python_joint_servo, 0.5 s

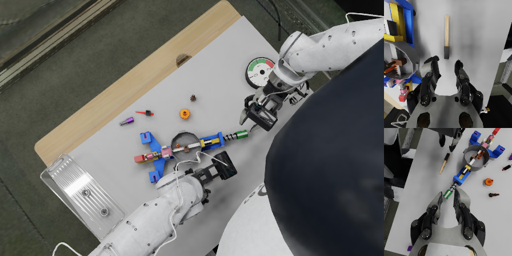R joints -35 -28 -7 -93 -77 -39 -17, 236 -153 118, -16 75 -64, 98 22 0, 27. L joints 40 -59 12 -99 60 -15 -47, 192 45 52, -4 -28 -96, -98 18 -1, 35. Camera 189 84 1082, 14 -12 -98, -63 -78 0
right.servo_j([-0.619, -0.486, -0.124, -1.618, -1.335, -0.683, -0.302])
right.gripper.move(0.027)
left.servo_j([0.697, -1.028, 0.204, -1.733, 1.045, -0.260, -0.823])
left.gripper.move(0.035)

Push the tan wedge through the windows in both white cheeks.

right.gripper.move(0.026)
left.servo_j([0.691, -1.068, 0.207, -1.709, 1.032, -0.269, -0.861])
left.gripper.move(0.036)
